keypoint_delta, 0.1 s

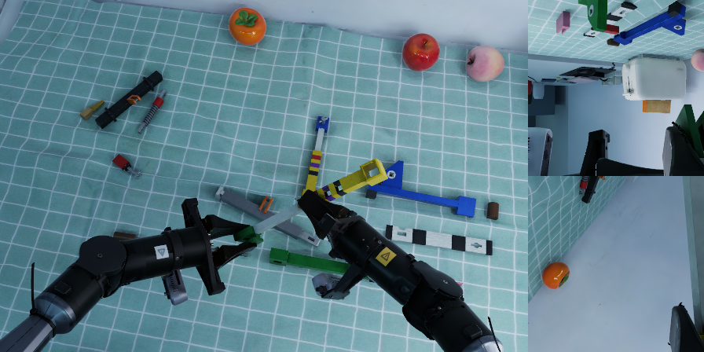R 68 759 304, -65 23 73, -47 -87 -14, 18. L -31 816 268, 84 45 30, -33 -2 94, 23. Camera 1022, 0 91 42, 100 0 0

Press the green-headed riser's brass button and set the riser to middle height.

R499500499489484496506515501 L500500500508500478492500522
